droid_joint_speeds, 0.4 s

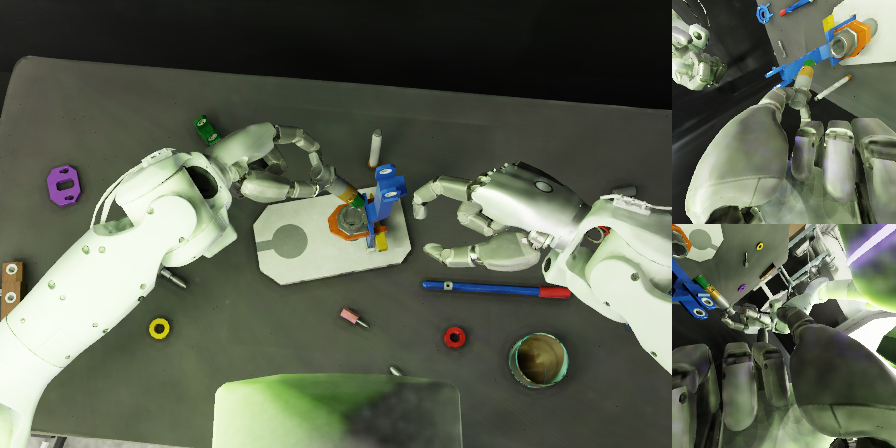R joints 72 -74 13 115 -68 7 15, 389 -101 305, -11 78 -62, -96 -24 -13, 29, tips -51 -71 199, -48 -108 198, -29 -73 101, -9 -77 96, 10 -85 87. L joints 55 -43 35 97 -62 13 -33, 491 25 214, -10 -78 -61, 92 15 -35, 23, tips -44 80 194, -44 112 194, -23 80 98, -2 81 92, 15 86 84. Camera 175 2 1053, 28 0 -96, 0 -100 0

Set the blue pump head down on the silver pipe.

[0.00, 0.00, 0.00, 0.00, 0.00, 0.00, 0.00, 0.67, 0.000, 0.000, 0.000, 0.000, 0.000, 0.000, 0.000, 0.000, 0.000, 0.000, 0.000, 0.000, 0.000, 0.000, 0.000, 1.17, 0.11, -1.39, 0.02, -0.07, -0.29, -0.24, 1.00, 0.000, 0.000, 0.000, 0.000, 0.000, 0.000, 0.000, 0.000, 0.000, 0.000, 0.000, 0.000, 0.000, 0.000, 0.000]
